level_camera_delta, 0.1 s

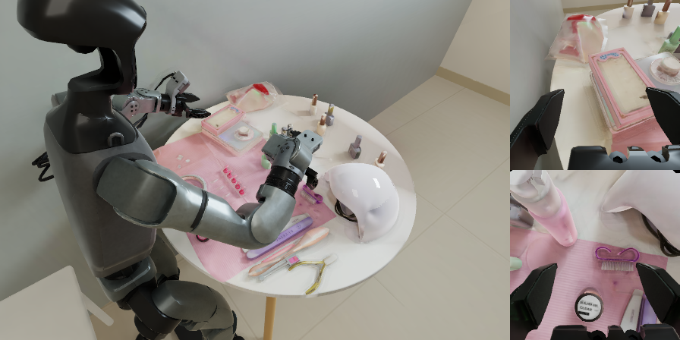R 114 560 485, 38 85 36, 68 0 -73, 79. L -157 543 745, 80 42 43, 48 -1 -88, 81. Camera 626, 0 74 67, 100 0 0

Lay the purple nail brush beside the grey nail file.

R514507490499506500501 L500500500500500500501
